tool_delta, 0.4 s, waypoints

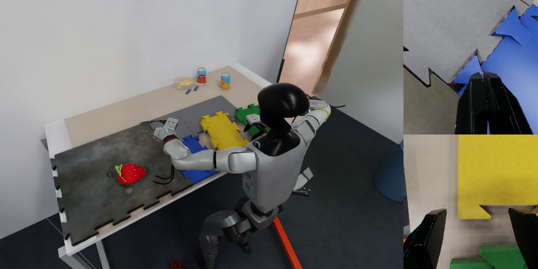R 226 769 798, -57 80 -16, -40 -10 91, 59. L -129 765 762, 19 78 60, 95 0 -31, 2. Camera 828, 0 69 72, 100 0 0

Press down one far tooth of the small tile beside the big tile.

R494498499501499503501 L504503500498501500499
